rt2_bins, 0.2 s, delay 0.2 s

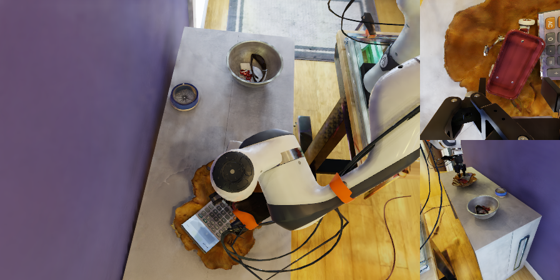R 475 399 94, -9 -24 -97, 80 56 -21, 66. Camera 531 664 899, 3 -45 -89, -100 -8 0

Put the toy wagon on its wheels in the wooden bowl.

0 124 123 155 141 124 129 1
